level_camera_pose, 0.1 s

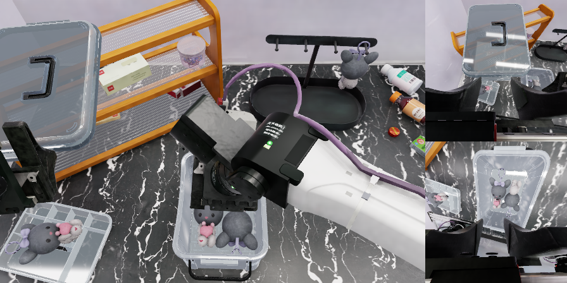R -23 523 230, -24 89 39, 97 25 3, 49. L -266 356 224, -8 34 94, 100 2 7, 69. Camera 705, -5 83 56, 100 6 0
R494631308476589539597525503049 L433589306492534594600502507069

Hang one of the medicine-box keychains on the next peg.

R494634307477591536597523503048 L436586308495529596600500505029
